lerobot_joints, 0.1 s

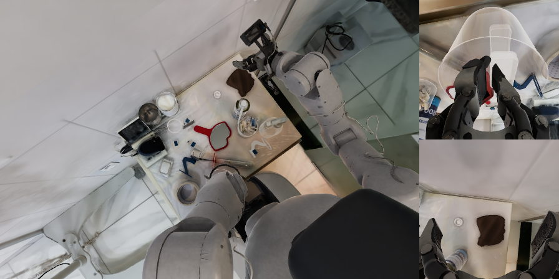R joints -53 -65 80 -111 -64 11 80, 559 -243 253, 79 12 -60, 15 -99 0, 121. L joints -55 -99 57 -126 70 -18 4, 233 77 94, 1 -1 -100, 12 99 0, 1. Camera 313 74 995, 9 -6 -99, -57 -82 0
{"right_j1.pos": -52.5, "right_j2.pos": -65.5, "right_j3.pos": 79.9, "right_j4.pos": -111.3, "right_j5.pos": -64.3, "right_j6.pos": 10.8, "right_j7.pos": 80.0, "right_grip.pos": 100, "left_j1.pos": -55.4, "left_j2.pos": -99.4, "left_j3.pos": 56.8, "left_j4.pos": -126.4, "left_j5.pos": 69.7, "left_j6.pos": -17.6, "left_j7.pos": 3.5, "left_grip.pos": 1}

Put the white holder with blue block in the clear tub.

{"right_j1.pos": -52.5, "right_j2.pos": -65.5, "right_j3.pos": 79.9, "right_j4.pos": -111.3, "right_j5.pos": -64.3, "right_j6.pos": 10.8, "right_j7.pos": 80.0, "right_grip.pos": 100, "left_j1.pos": -50.2, "left_j2.pos": -100.0, "left_j3.pos": 58.0, "left_j4.pos": -124.7, "left_j5.pos": 70.9, "left_j6.pos": -17.9, "left_j7.pos": 0.5, "left_grip.pos": 0}
